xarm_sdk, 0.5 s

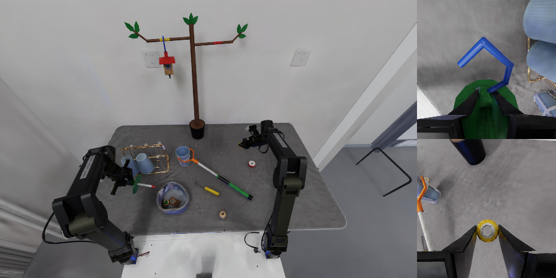R 497 -248 156, 42 55 -72, 49 -80 -34, 29. L 281 339 141, 6 -22 -97, 98 -15 10, 16. Camera -125 -22 880, 68 -3 -73, -4 -100 1
right.set_servo_cartesian([497.3, -248.5, 156.2, -155.0, -37.5, 15.4])
right.set_gripper_position(256)
left.set_servo_cartesian([281.0, 339.4, 141.1, 174.4, 12.0, 80.3])
left.set_gripper_position(143)

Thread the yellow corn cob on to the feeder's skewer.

right.set_servo_cartesian([463.0, -229.6, 215.8, -141.0, -37.7, 6.9])
right.set_gripper_position(0)
left.set_servo_cartesian([302.6, 276.2, 167.9, 169.8, 19.4, 82.5])
left.set_gripper_position(0)
